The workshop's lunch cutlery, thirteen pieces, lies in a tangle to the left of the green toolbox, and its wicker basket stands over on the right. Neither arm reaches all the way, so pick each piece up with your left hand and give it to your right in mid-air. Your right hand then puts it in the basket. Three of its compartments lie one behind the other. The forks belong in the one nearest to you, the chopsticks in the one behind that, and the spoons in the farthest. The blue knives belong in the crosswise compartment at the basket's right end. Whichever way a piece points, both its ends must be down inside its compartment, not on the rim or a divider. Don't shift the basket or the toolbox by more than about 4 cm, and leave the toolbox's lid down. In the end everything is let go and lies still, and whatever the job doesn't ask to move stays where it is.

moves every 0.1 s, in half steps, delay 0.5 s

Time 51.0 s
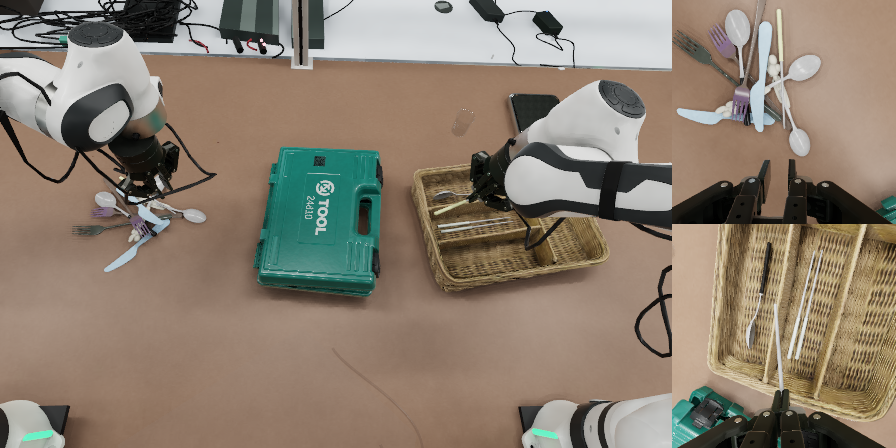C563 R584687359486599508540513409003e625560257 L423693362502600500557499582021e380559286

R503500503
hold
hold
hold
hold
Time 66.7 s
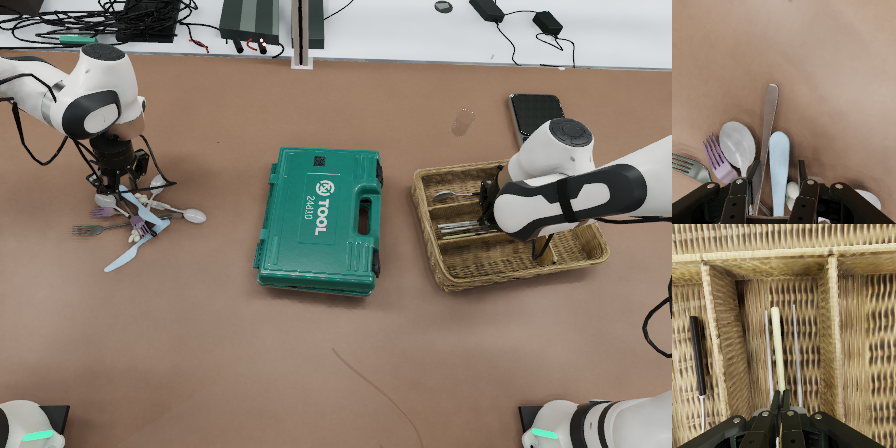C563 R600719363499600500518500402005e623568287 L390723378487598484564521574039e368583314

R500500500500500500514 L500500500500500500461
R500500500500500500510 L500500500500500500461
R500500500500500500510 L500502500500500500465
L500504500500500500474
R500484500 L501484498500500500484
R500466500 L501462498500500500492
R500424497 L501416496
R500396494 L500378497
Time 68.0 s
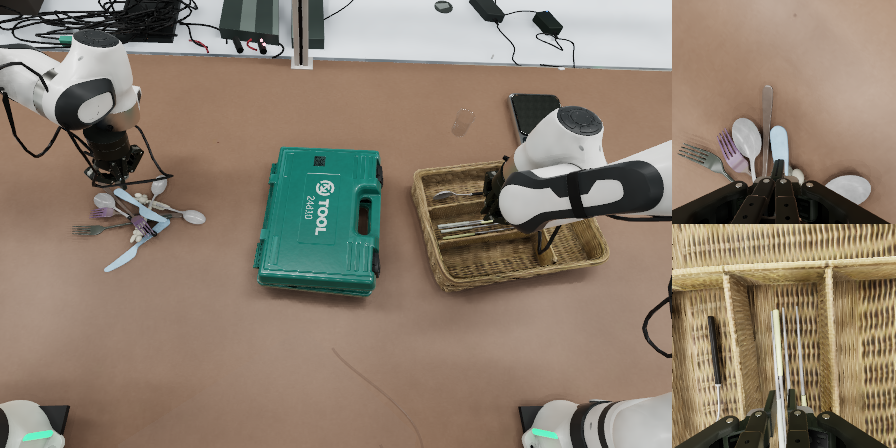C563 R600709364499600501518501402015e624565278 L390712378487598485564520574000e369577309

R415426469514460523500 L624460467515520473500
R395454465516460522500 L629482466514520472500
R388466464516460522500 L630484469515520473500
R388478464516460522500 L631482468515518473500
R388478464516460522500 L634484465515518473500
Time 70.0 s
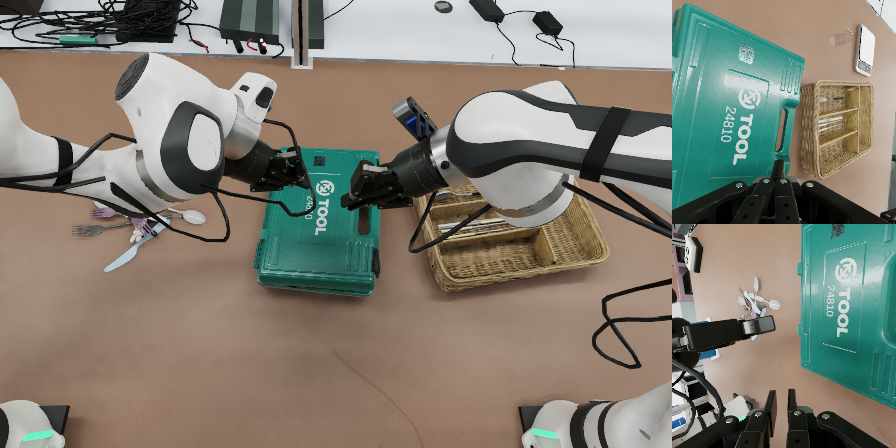C563 R512656337430571498571570502015e624559255 L499668354569571515571430509000e386560287

L503498497
hold
hold
hold
hold
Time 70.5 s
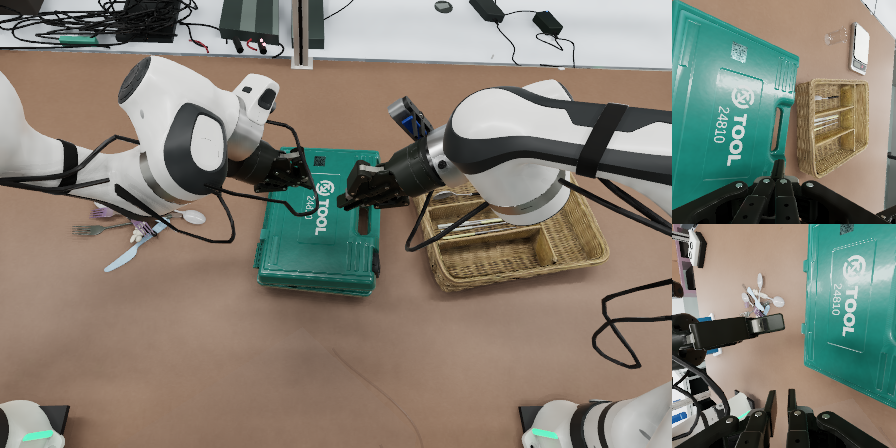C563 R512656337429571497571571502015e623560256 L499668354569571515570429509000e386560288

L483504501498496506538
L466510505495492509538
L424522508491484516535
L400530509487480521526
L377536511485476527517
L380532513485476527508
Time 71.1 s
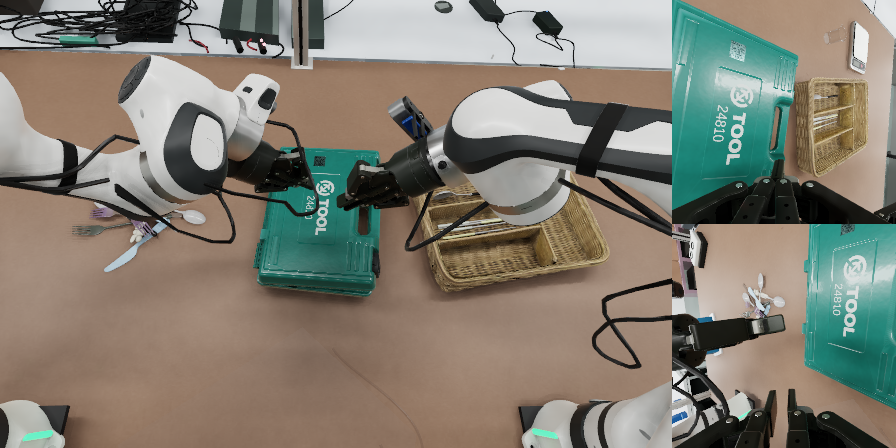C563 R512656337429571497570571502015e623560256 L499668354569571515570430510004e386559286

L380536513485476527500
L379538512485476527500
L379534512485476527500
L382532512485476527500
L380534513485476527500
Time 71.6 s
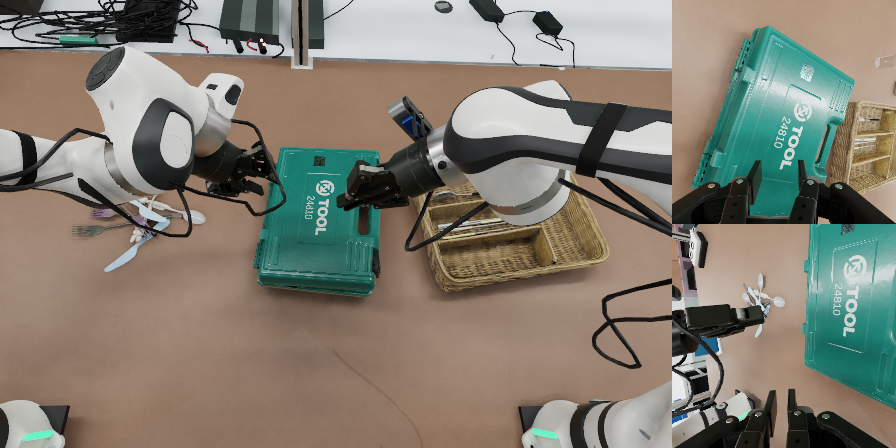C563 R512656337429571497570571502015e623560256 L476674356554583517577444529039e387556278

L379534515484474528500
L379536515485474527500
L382534517485476527500
L395530515486480522500
L407526513487482521500
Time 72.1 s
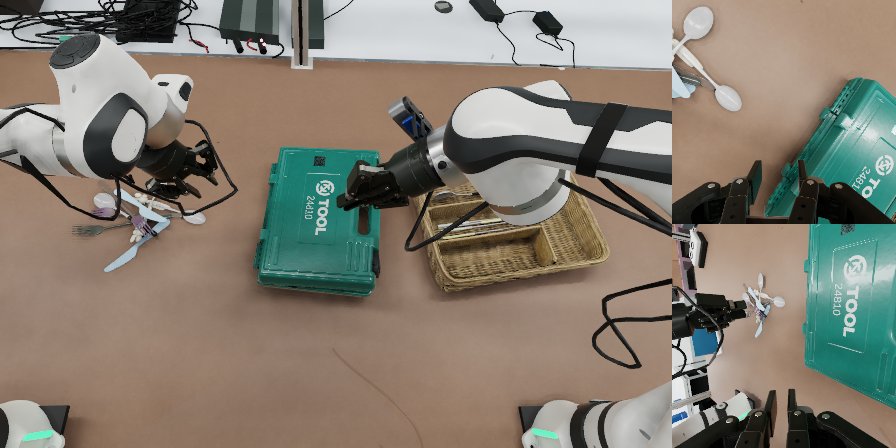C563 R512656337429571497570571502015e623560256 L444684359530595513578468553039e384554275

L440518509493486515500
L462512507497492510500
L489504504
L496500502
hold
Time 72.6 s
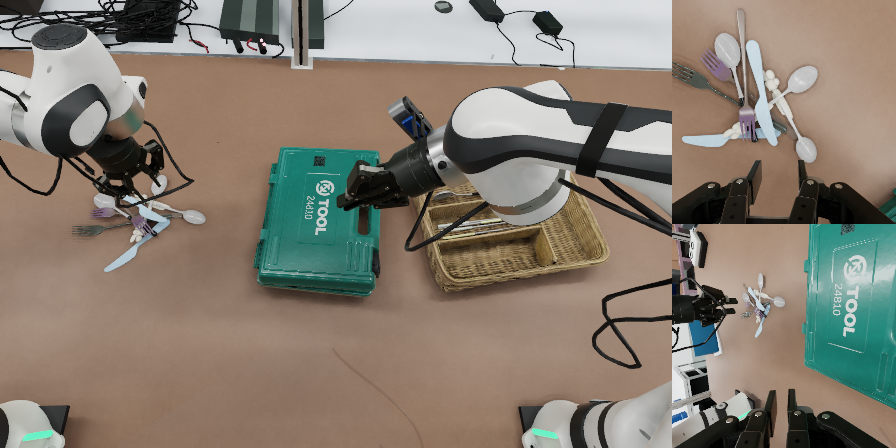C563 R512656337429571497570571502015e623560256 L414693362506600502569494572039e380556282

hold
hold
hold
hold
hold
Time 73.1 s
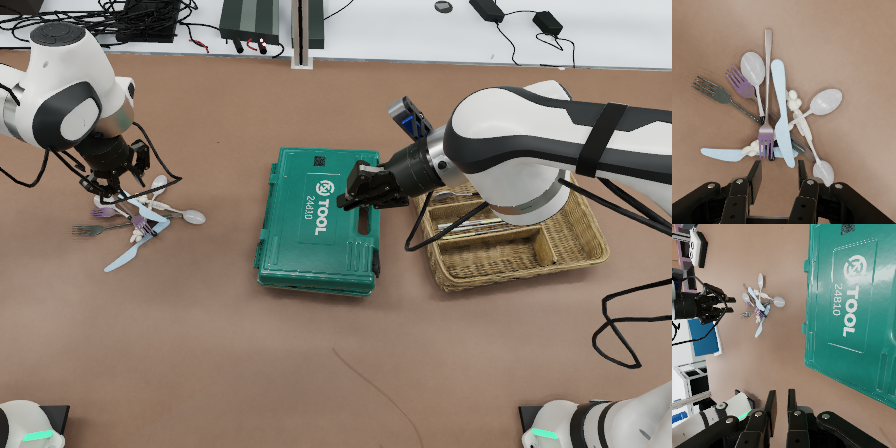C563 R512656337429571497570571502015e623560256 L407695363501600500566500576039e378558285

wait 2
L482508511500500500488
L465516522500502500488
L437532543500504500491
L422540554
L412542559500504500500
L416540557498506499500
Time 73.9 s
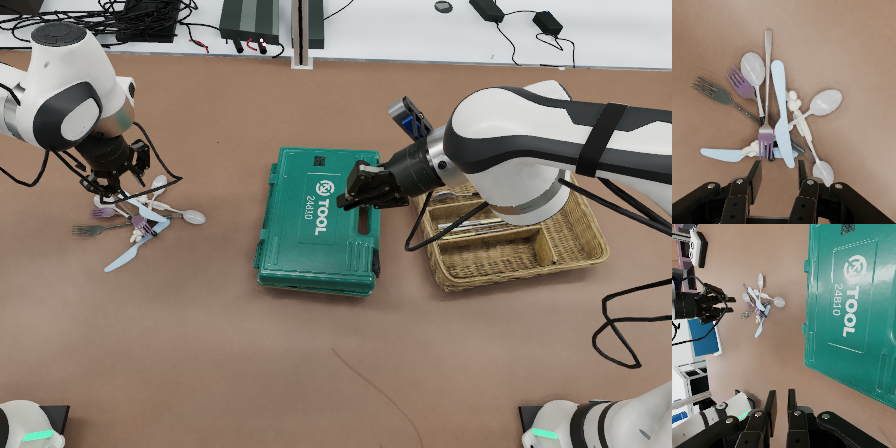C563 R512656337429570497570571502015e623560256 L406695364500600500565500576037e377558286

L425548554500506497500
L427558551501506498500
L453570533
L480576517
L502556507
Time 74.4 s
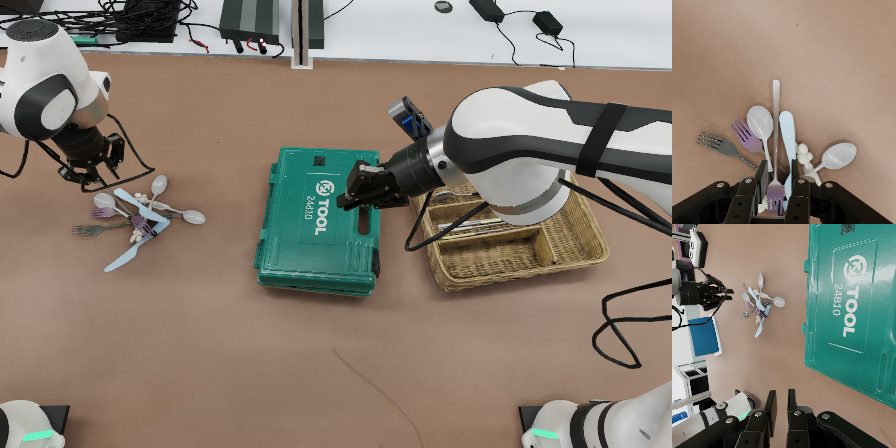C563 R512656337429570497570571502015e623560256 L385704376500600500568501574026e371565297

L500536506
L497510503
hold
hold
hold
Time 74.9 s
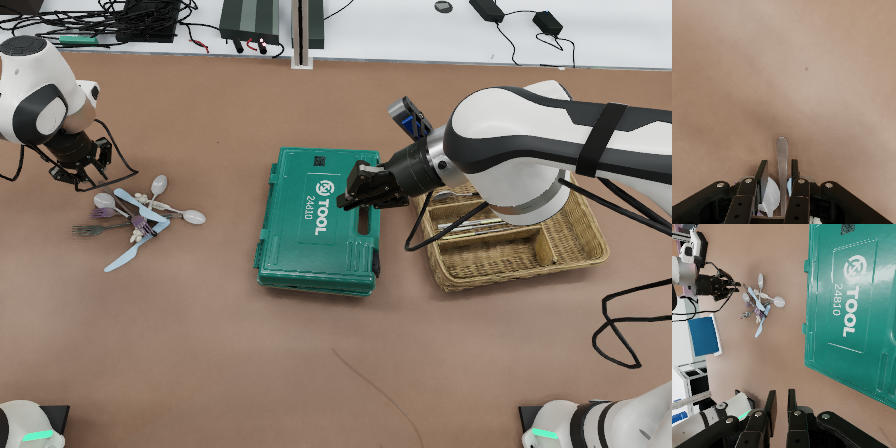C563 R512656337429570497570571502015e623560256 L375720383500600500570500572026e365574307

L500508500
L500514500
L499512502
L500508503
L500504503
L500506500
L500508500
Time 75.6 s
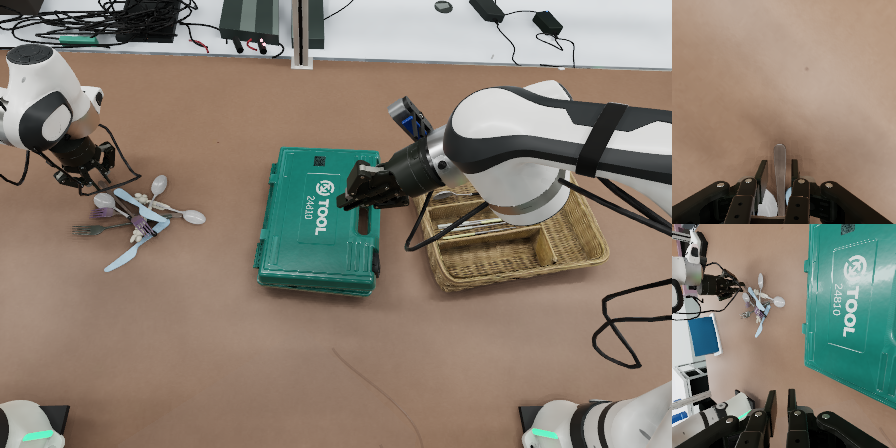C563 R512656337429570497570571502015e623560256 L374724383500600500570500572026e365577309

L499506502
L502506501
L502506501
L500500500
hold
